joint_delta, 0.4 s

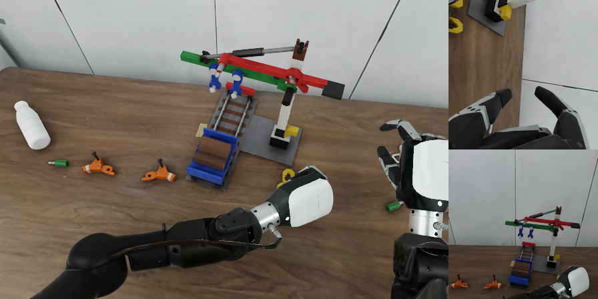R joints -12 -22 -8 -6 -57 -1 1, 527 -302 186, 75 26 -61, 62 6 79, 28, tips -9 131 178, -6 180 173, -12 129 110, -34 125 105, -51 127 109. L joints -47 1 -70 19 104 6 -17, 487 -174 50, 71 10 -70, 8 -100 -5, 13, tips 51 140 168, 46 174 162, 41 132 105, 62 128 97, 78 128 96. Camera 170 -50 759, 46 6 -88, 12 -99 -1

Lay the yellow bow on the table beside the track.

R500500500500500500500504t500500500i500500500 L502496501503504497502487t500499500
